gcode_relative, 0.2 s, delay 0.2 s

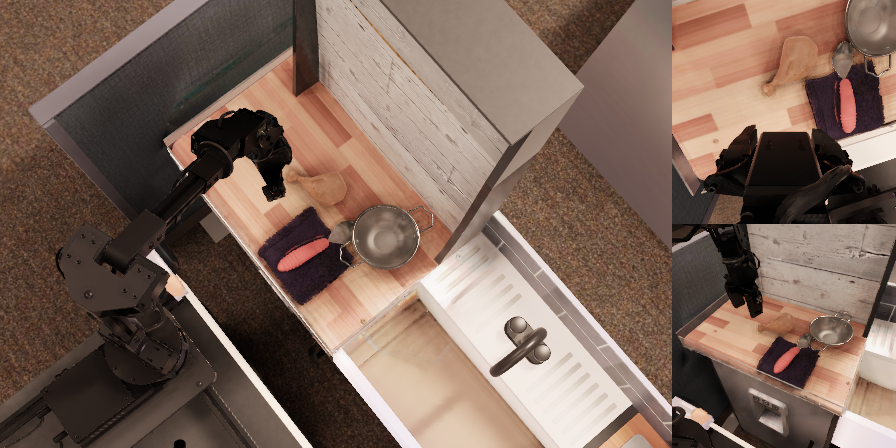R 269 87 103, 0 -10 -99, -27 -96 10, 51. Camera 128 -249 1255, 14 19 -97, 79 -61 0

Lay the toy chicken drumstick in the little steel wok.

G91 G1 X9.8 Y-1.7 Z-10.6 A0.3 B-1.0 C-14.3 S51.2
